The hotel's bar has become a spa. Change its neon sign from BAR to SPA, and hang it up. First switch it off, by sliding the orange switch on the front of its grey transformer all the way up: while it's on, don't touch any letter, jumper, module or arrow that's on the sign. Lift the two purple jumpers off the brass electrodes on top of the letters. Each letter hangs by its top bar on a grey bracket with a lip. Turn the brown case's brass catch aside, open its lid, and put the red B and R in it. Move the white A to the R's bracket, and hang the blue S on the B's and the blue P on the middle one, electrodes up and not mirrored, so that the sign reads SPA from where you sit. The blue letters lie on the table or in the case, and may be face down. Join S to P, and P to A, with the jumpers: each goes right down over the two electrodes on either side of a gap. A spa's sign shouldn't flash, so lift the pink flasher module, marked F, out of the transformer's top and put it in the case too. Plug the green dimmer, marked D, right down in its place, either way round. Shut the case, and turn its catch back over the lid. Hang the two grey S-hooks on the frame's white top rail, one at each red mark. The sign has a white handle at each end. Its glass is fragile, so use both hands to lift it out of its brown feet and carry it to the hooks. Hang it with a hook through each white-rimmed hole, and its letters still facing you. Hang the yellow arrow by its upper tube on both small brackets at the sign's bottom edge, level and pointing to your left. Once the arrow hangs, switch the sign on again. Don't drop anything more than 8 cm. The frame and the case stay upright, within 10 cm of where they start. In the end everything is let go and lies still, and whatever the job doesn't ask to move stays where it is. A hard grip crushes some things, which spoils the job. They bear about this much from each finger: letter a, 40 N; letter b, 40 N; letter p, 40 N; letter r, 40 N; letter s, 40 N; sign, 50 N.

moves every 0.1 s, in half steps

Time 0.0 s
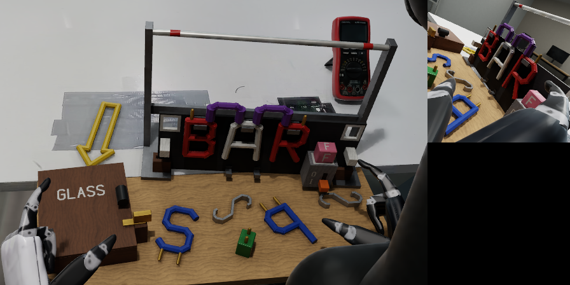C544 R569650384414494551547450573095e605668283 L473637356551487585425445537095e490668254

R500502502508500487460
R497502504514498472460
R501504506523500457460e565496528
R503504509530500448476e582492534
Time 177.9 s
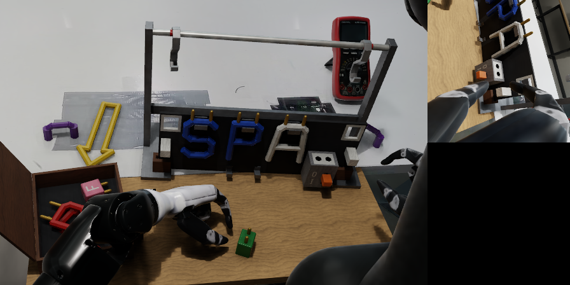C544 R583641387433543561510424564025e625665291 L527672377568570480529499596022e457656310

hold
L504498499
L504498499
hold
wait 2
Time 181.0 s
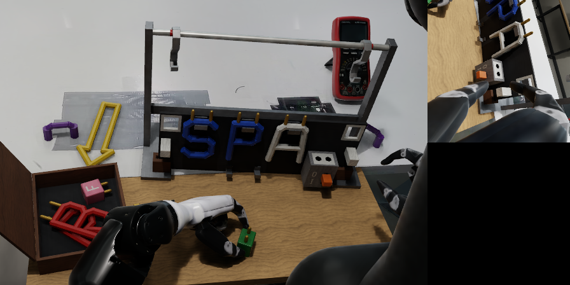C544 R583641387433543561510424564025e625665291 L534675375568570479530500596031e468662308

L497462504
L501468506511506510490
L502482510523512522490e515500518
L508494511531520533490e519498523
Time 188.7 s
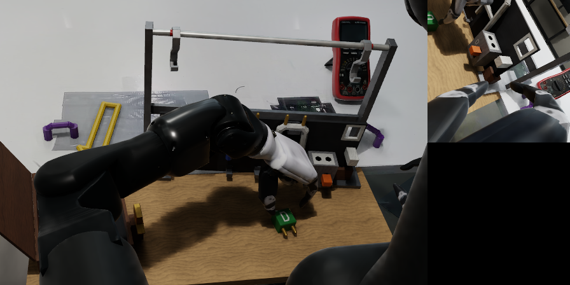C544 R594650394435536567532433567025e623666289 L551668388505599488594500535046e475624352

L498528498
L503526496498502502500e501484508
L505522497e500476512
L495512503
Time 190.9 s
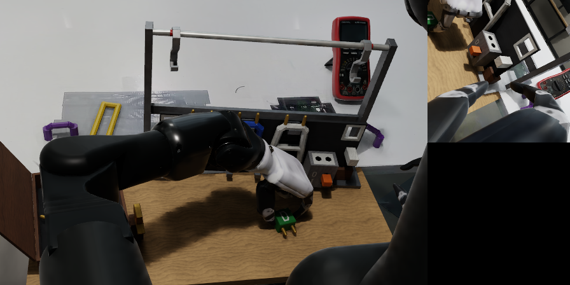C544 R594650394435536567532433567025e623666289 L551676388504599487594501533031e475620354

L502500498
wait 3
L500482500
L500464498
L503454507518504503490
L504458515533506507490e484458510
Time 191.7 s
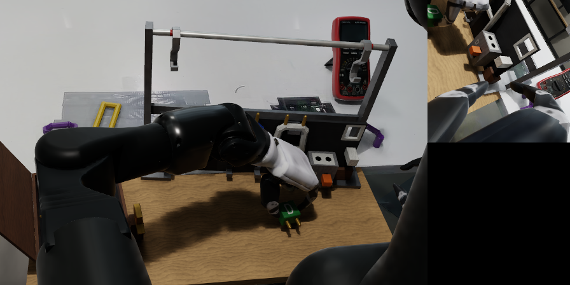C544 R594650394435536567532433567025e623666289 L552670388503600493595500533031e474616355

L511450518547510509490e490452513
L515440524559512513490
L526432528563512511490
L532436529563514513490
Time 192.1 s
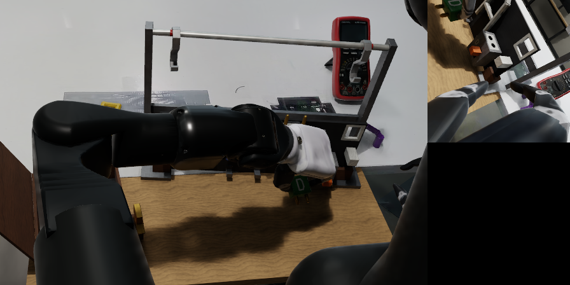C544 R594650394435536567532433567025e623666289 L555660394497596529596495526031e473609357

L536446532565514514490
L542450531565514514490
L542464531563512513490
L539472534563512513490e538528504
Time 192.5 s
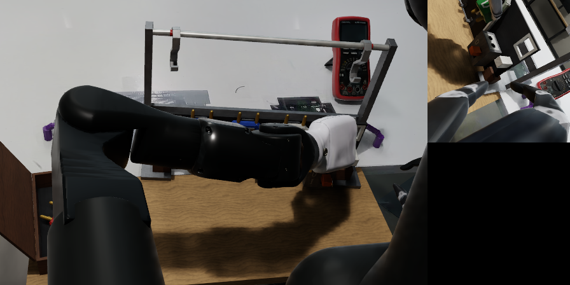C544 R594650394435536567532433567025e623666289 L561650403492571570598495517031e479605359

L536490530560512515490e533550495
L531508525557510513490
L524524516549510511490
L521526511543508510490
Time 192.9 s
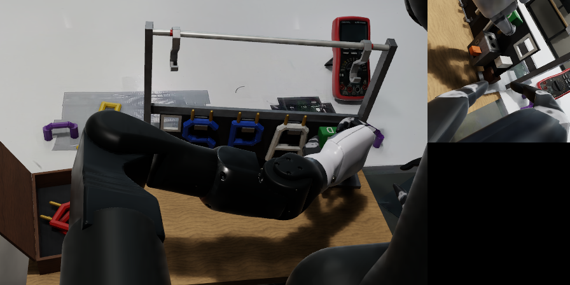C544 R594650394435536567532433567025e623666289 L567647410494529596600499507031e485615358

L515524506531506509490e513562480
L512524502519504505490e506564477
L502522500
L503512496
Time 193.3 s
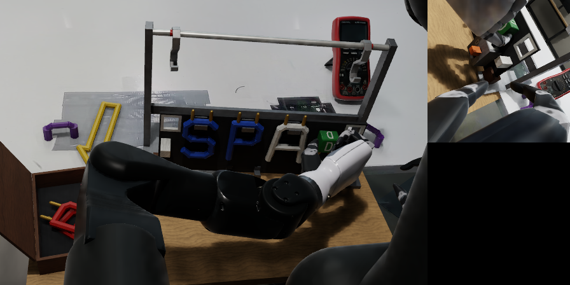C544 R594650394435536567532433567025e623666289 L568651411494517598600502506031e486623355

L507502497
L507500497
L507500497
L507498497
L505500497
hold
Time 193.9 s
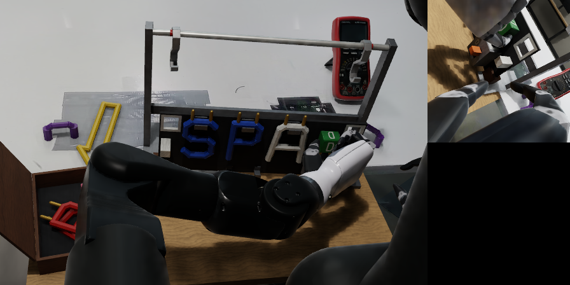C544 R594650394435536567532433567025e623666289 L568650411495516599600501505031e486623355

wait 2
L500506500500502498490
L500512500501502494490
L498516500501500494490
L498518500e495540479
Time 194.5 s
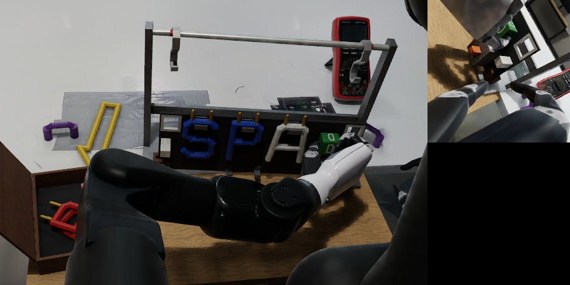C544 R594650394435536567532433567025e623666289 L569652411497515599600499504031e486625354

L498518498e495542479
L494520499
L496518499
L500514502
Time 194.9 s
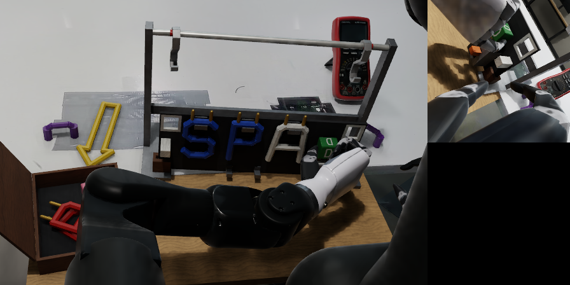C544 R594650394435536567532433567025e623666289 L568654411496515599600499504031e486630351

L500512500
L500512498e498526484
L500514498e499530482
L498514498
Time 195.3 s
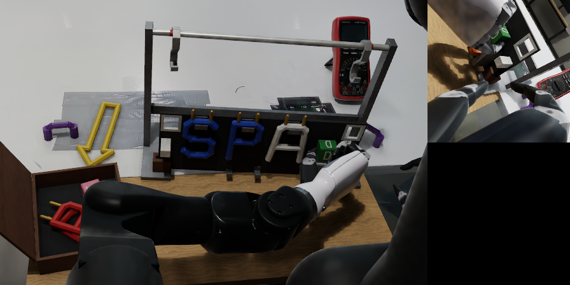C544 R594650394435536567532433567025e623666289 L568656411496515599600499504031e486634350

L498508498
hold
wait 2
L500502500498500500525
L500502500498500500525
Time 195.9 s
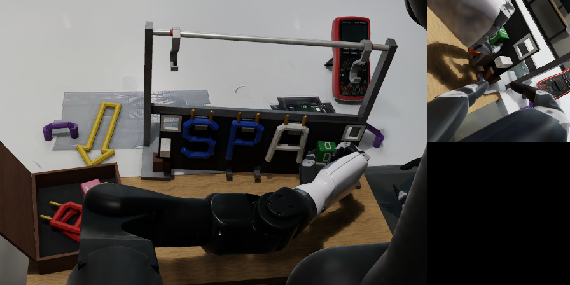C544 R594650394435536567532433567025e623666289 L568657411496515599600499504031e486634349

L500502500500500500521
L500502500500500500506
hold
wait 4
L498500490
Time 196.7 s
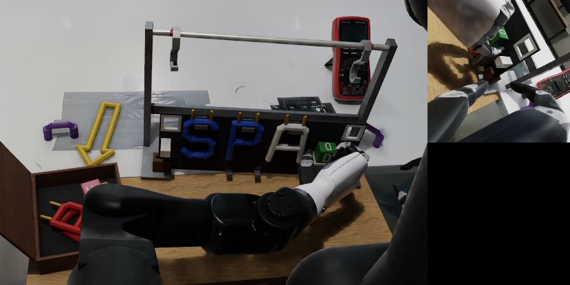C544 R594650394435536567532433567026e623666289 L568657411496515599600498504046e486634349

L497498481
L498498459
L494498447
L456484445
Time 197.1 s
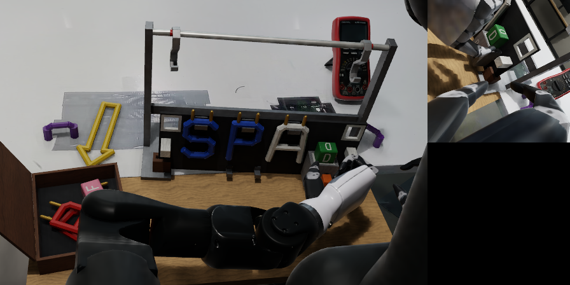C544 R594650394435536567532433567026e623666289 L570656403498516599600498503046e485636348

L418470453e412498479
L370458466e372482467
L348454463
L337452466
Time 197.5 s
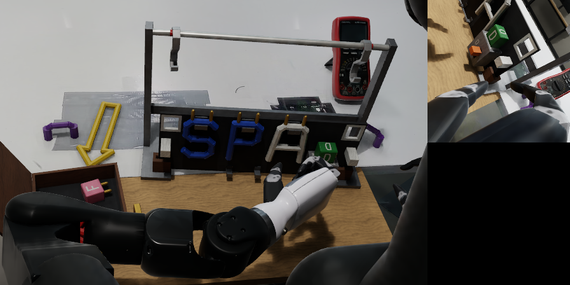C544 R594650394435536567532433567026e623666289 L548647392499516599600498502046e462632341

L337452468
L345454471488486496500
L352456474477476491500e390446421
L374456479464464483500e426454442
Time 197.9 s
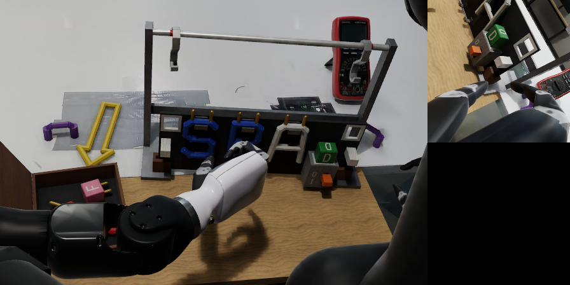C544 R594650394435536567532433567026e623666289 L520640386490530595599493513046e439621330

L387464483453454479500
L401460483451454475500
L403452488453454473500
L396452491454454471500
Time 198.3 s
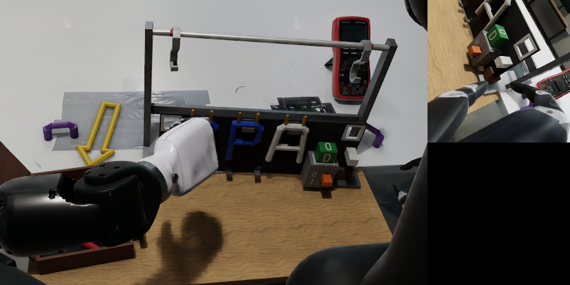C544 R594650394435536567532433567026e623666289 L502637381474569568588488546046e431610324

L393450496454454469500e456434453
L391452498454454467500e456444441
L389458498455454465500
L388468493455454463500
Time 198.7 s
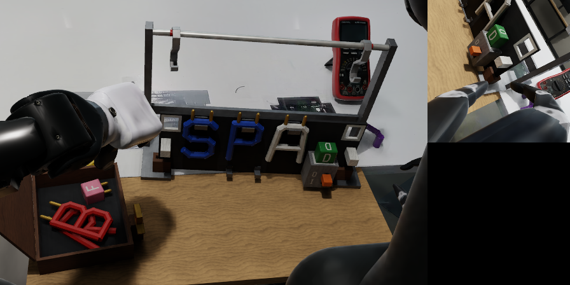C544 R594650394435536567532433567026e623666289 L484632378481594528567491574046e423599314

L387468495457454461500
L388470493458456457500
L390474494458456453500
L390482492461456452500
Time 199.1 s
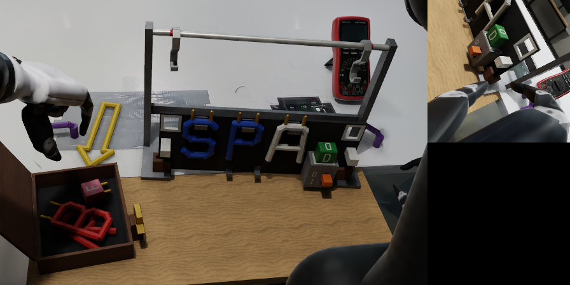C544 R594650394435536567532433567026e623666289 L466626376512599496543499590046e419592303

L392488490461458450500
L395496488464458446500e492510471
L399498489468458445500e495520477
L407506486473460439500
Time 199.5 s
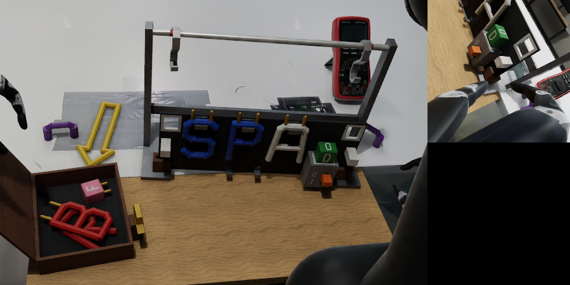C544 R594650394435536567532433567026e623666289 L448624375554582482519509598046e418594298

L415512487475460438500
L421520486481460437500
L429524487485462435500
L437534487492462434500
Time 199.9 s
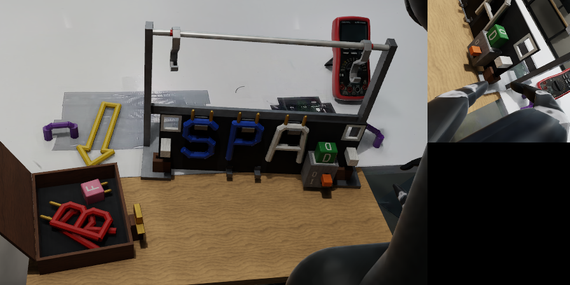C544 R594650394435536567532433567026e623666289 L435625373585552491501515599046e417600295

L447538488498460433500
L457548488504460434500
L463556488509460437500
L481562489517460440500
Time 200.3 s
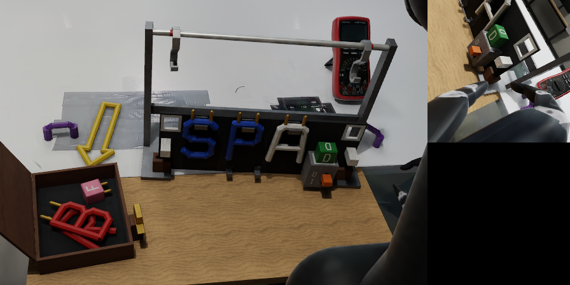C544 R594650394435536567532433567026e623666289 L425631373598501522478513597046e421617289

L496566489523462441500e548626452
L508564487522470451500e558624464
L513556492522472459500
L511538496518480474500
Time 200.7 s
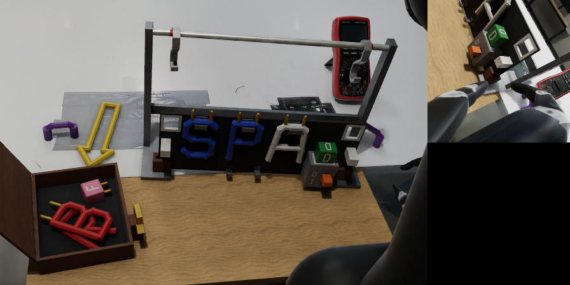C544 R594650394435536567532433567026e623666289 L425642371586468539461508592046e430637283

L509526497515486482500
L502510498509492491500e530538502
Le518522501
L498496500
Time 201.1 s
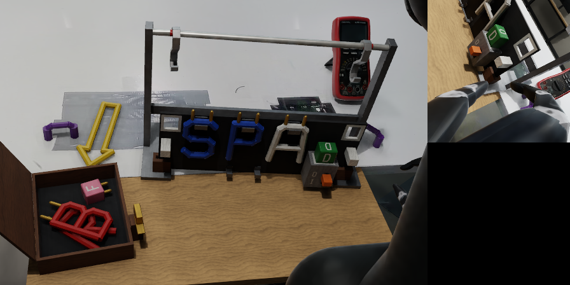C544 R594650394435536567532433567026e623666289 L426644371582461542456506590046e435644283

hold
hold
hold
L512494504500502500493
L519490507500502500493
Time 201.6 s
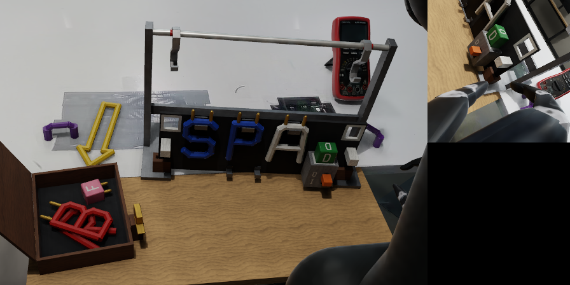C544 R594650394435536567532433567026e623666289 L427643372582460541457505590046e435644283

L521490505
L519492505e516518490
L516494504e519522493
L512490504
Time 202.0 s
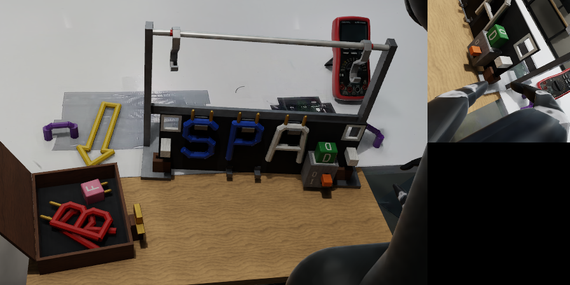C544 R594650394435536567532433567026e623666289 L430642373582461541458506591045e437646281

L512492502
L514494502
L510498501e514516498
L506500501e514514502
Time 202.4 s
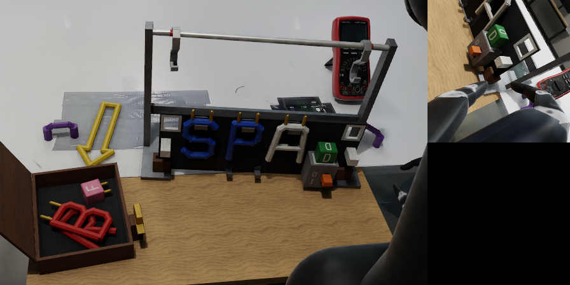C544 R594650394435536567532433567026e623666289 L432641373582461542457506590045e439648280

hold
hold
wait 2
L502500500500500500495
L502500500500500500495
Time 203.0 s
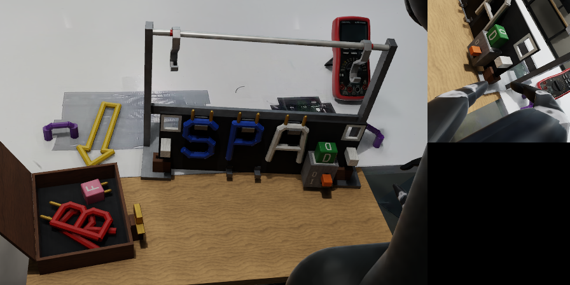C544 R594650394435536567532433567026e623666289 L432641373582460542457506590042e439649281

L500500500500500500492
L500500500500500500492
L500500500500500500492
L500500500500500500492
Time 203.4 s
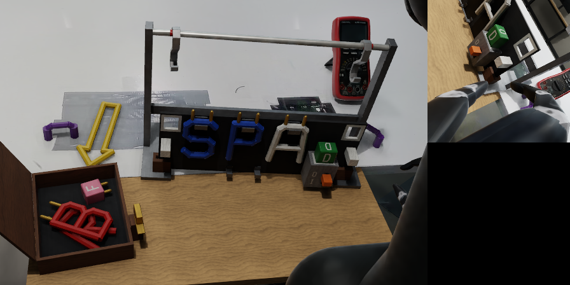C544 R594650394435536567532433567026e623666289 L432641373582460542457506590031e439649281

L500500500500500500492
L500500502500500500492
L500500500500500500495
L500500500500500500495
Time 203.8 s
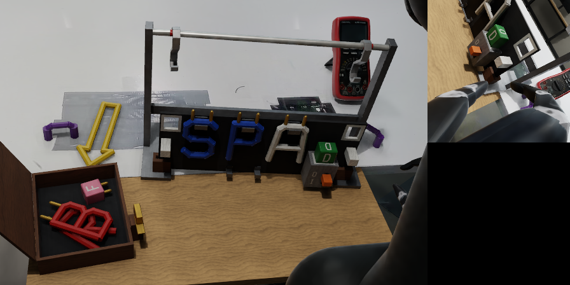C544 R594650394435536567532433567026e623666289 L432641373582460542457506590031e439649281

L500500500500500500506
hold
hold
hold
L517488507498500512500
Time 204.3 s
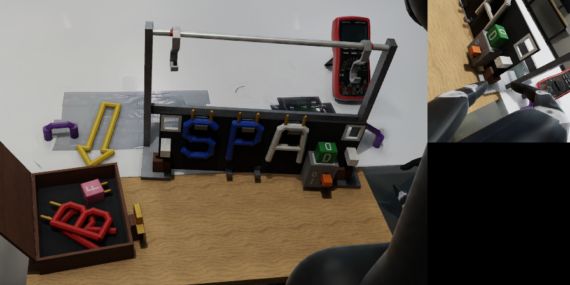C544 R594650394435536567532433567026e623666289 L433640373582461542457505590031e439648280

L535476511494500523500
L547474511493500531500
L549478511493500531500
L551484512494502529500e494492489
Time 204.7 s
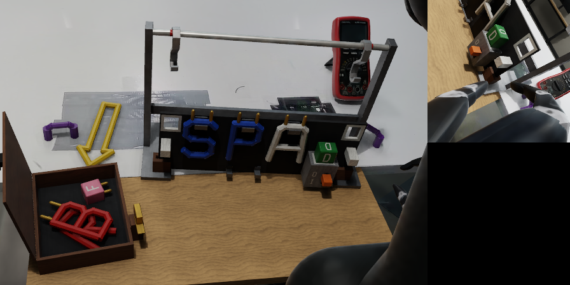C544 R594650394435536567532433567026e623666289 L440637376587478543456501590031e437646277

L553486514494502529500e495492495
L555490514496502528500
L554492516496502528500
L554498516494502529500
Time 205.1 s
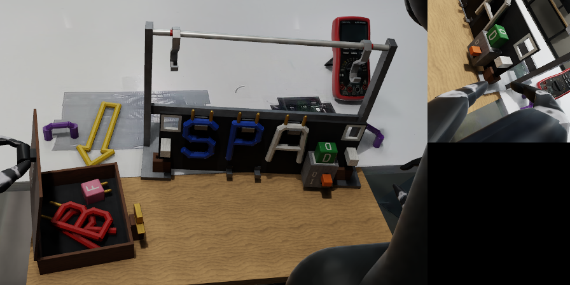C544 R594650394435536567532433567026e623666289 L452636379590500544456495590031e436645276

L555504514493502531500
L553510514494502529500
L553512514494504529500
L553518514494504529500
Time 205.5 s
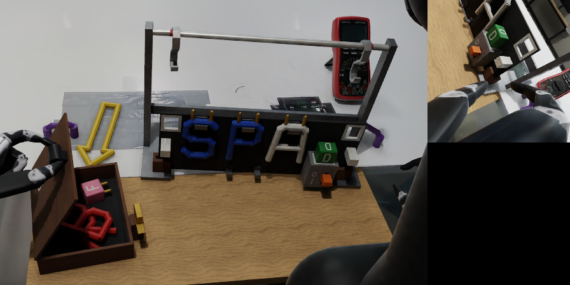C544 R594650394435536567532433567026e623666289 L462638382588521542459490591031e434642278

L551522512494504529500
L547526511494502529500e483476522
L545528511494504529500e480472525
L541534510491504531500
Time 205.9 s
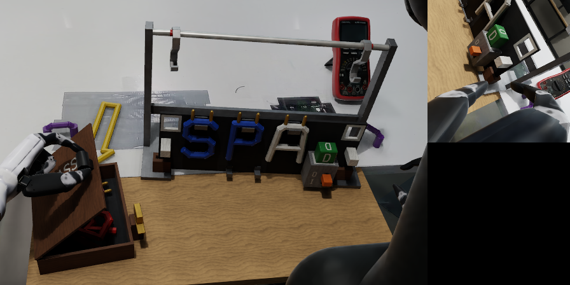C544 R594650394435536567532433567026e623666289 L471644384582541540463486592031e431639283

L539536510492504529500
L535538509492504527500
L535540507492504527500
L531544507492504529500e446390565
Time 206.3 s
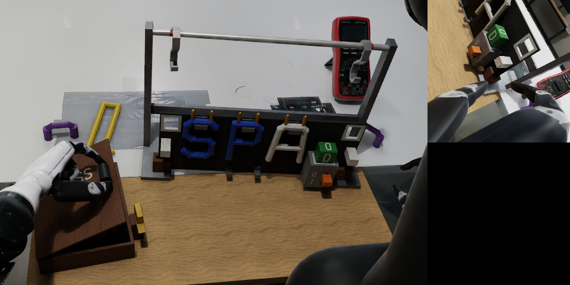C544 R594650394435536567532433567026e623666289 L478652386573557537466484593031e429633290

L519546505491504533500
L512548504491506535500
L507552505490506537500
L504538503494504529500e501406589
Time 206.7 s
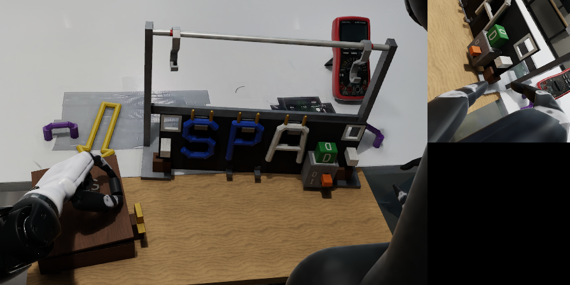C544 R594650394435536567532433567026e623666289 L481661387564570533470483594031e423615304

L500522502497504522500
L497510504498504514500
L497510504499502510500
L498506502e505480521
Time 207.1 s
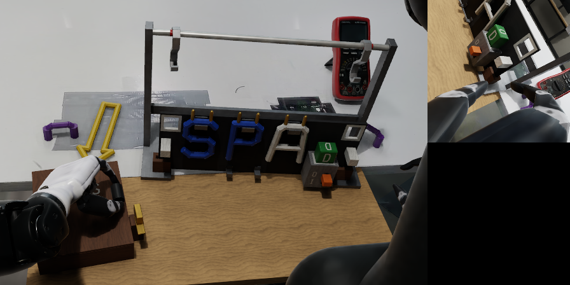C544 R594650394435536567532433567026e623666289 L482664387557577529474483595031e424606313

L498506502
L500504502
L498506502
L498506502
L498506502
L498506500
L498506500
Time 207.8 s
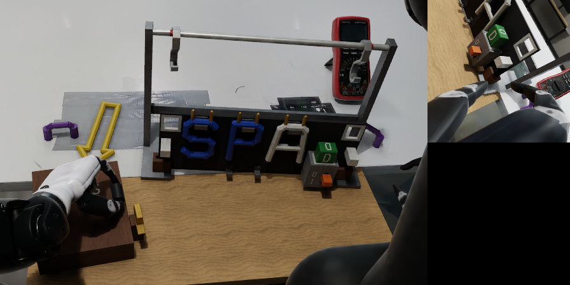C544 R594650394435536567532433567026e623666289 L482664387556577529475483595031e424605315

R474500496507488495473 L498506502498498500528
R449502492512476488473 L498506502498498500528
R413508485515466484495 L498504500500498500516
R392506480515462482500 L500500500500500500505e505478519
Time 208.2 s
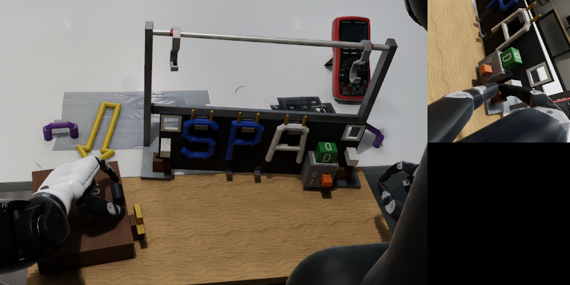C544 R582651391427537558515426565000e624666291 L481665387556578530474483595048e424604315

R374504475515462484500 L496490497e503464519
R370500477514464486500 L493480495
R368500476514466488500e488502553 L477462493
R366498478514468488500e485500560 L459448490
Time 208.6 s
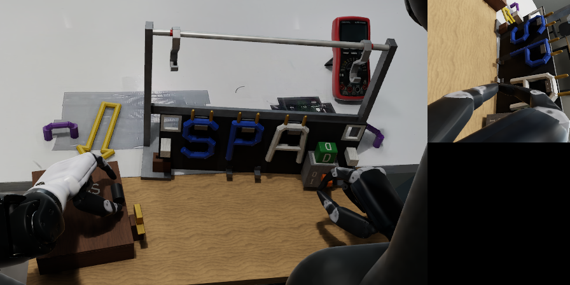C544 R559652386419540544494420560000e621666298 L480662387556578529475483595048e424599316

R370500479514468488500 L433458488e479438463
R371498481514470488500 L417472490e480444457
R364500478514468488500 L408490492
R362500477514468490500e455490584 L412500495
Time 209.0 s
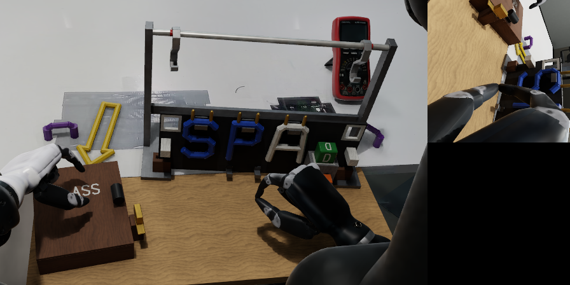C544 R531654380415545528472417548000e613667310 L467657385556577529475483595048e420590309

R364504480514466488500e458482595 L434506494
R369504485516466486500 L451508493
R382504491516468488500 L471504494
R392504490514470490500 L482502495
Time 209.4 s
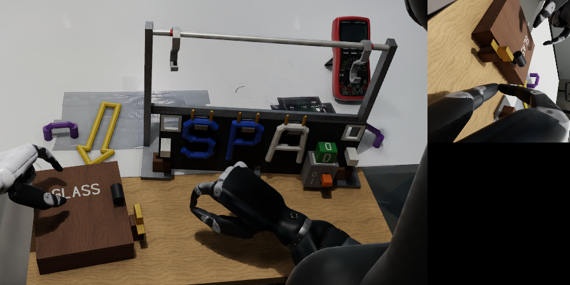C544 R507658376415552513455417534000e604663326 L460658385556578529475482595048e419590306

R424502497511478492500e468464580 L491500495
R446498498509484495500e483462572 L493500495
R475498504509490495500 L493500495
R495500509505498497500 L494498497
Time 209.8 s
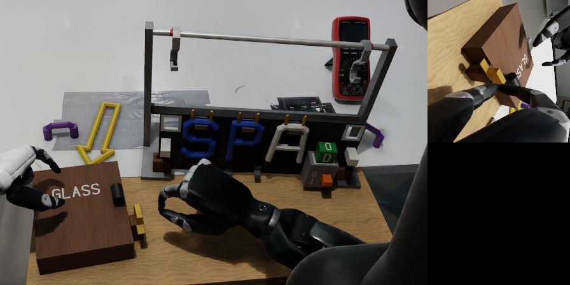C544 R498658375416554507449417525000e600658336 L459658384556578529475483595048e419589305

R501498506 L496498499
hold
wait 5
R484512502
R467524505
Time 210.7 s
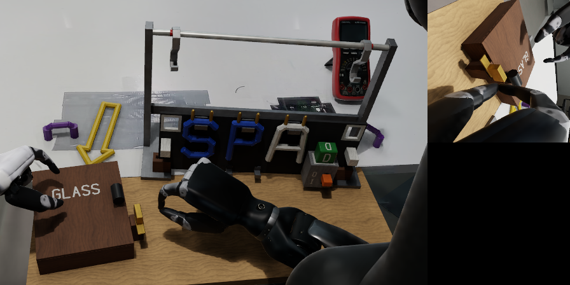C544 R497660377416554508449418525000e599658337 L459658384556578529474483595049e419589305

R471516502
R476506496e485488518
R478506499e489486523
R481504495
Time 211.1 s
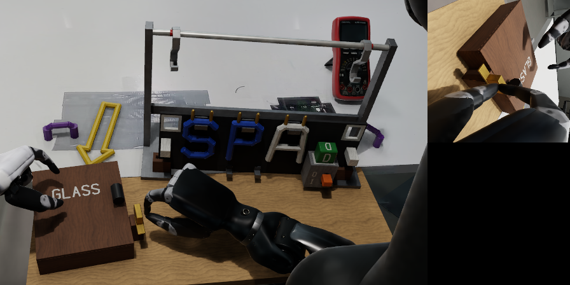C544 R493662376416554507449418525000e596656339 L459658384556578529474483595049e419589305

R485498492
R484498487
R485502490
R483500491e491494509
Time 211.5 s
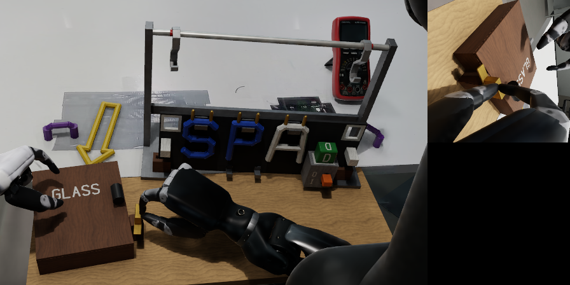C544 R490662376416554508450417525000e594656339 L459658384556578529474483595049e419589305

R481502493e488490512
R480502497
R481500503
R483500506
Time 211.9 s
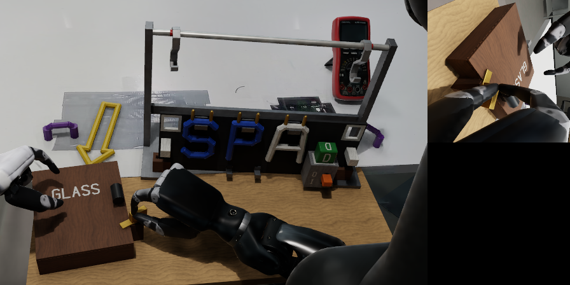C544 R487662376416553508450417524000e592655341 L459658384556578529474483595049e419589305

R487502508
R491502507
R495504503
R500504502
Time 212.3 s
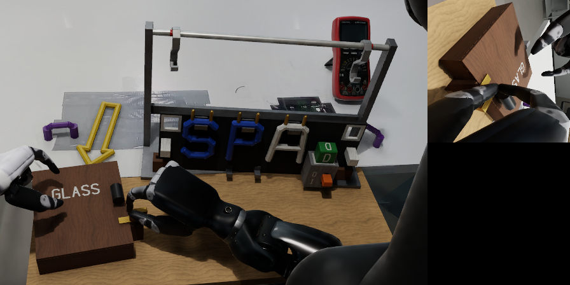C544 R486661376415553507450417524000e590654342 L459658384556578529474483595049e419589305

R500506502
R500506502
R500506502
R500504502
R502506502
R512502500 L494500529507500505467
R523496495 L485500558517500511467
R541480494 L482502596522500513484
